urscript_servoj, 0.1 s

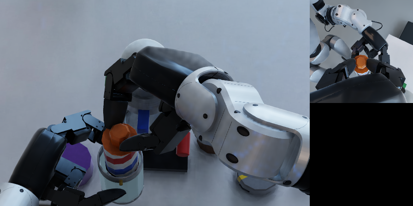R joints -85 -42 58 -15 46 65 3, 278 36 263, -36 54 -76, 86 52 -4, 18, tips -13 63 126, -14 90 123, -50 35 57. L joints -5 6 -4 -31 21 45 -29, 276 48 175, 5 -96 -26, 100 6 -1, 51, tips 9 49 127, 11 110 134, 44 38 56. Camera 4 -1 863, 46 1 -89, 2 -100 0
servoj([-1.4793, -0.7358, 1.0145, -0.2669, 0.8073, 1.1292, 0.0448]) # right
rq_move(207) # right
set_thumb([-0.013, 0.063, 0.126]) # right
set_index([-0.014, 0.090, 0.123]) # right
set_middle([-0.050, 0.035, 0.057]) # right
servoj([-0.0933, 0.1080, -0.0757, -0.5366, 0.3717, 0.7820, -0.4993]) # left
rq_move(117) # left
set_thumb([0.009, 0.049, 0.127]) # left
set_index([0.011, 0.110, 0.134]) # left
set_middle([0.044, 0.038, 0.056]) # left

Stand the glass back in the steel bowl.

servoj([-1.4578, -0.7324, 1.0295, -0.2761, 0.7878, 1.1060, 0.0285]) # right
rq_move(255) # right
servoj([-0.1210, 0.1127, -0.0772, -0.5648, 0.3795, 0.8352, -0.5194]) # left
rq_move(238) # left
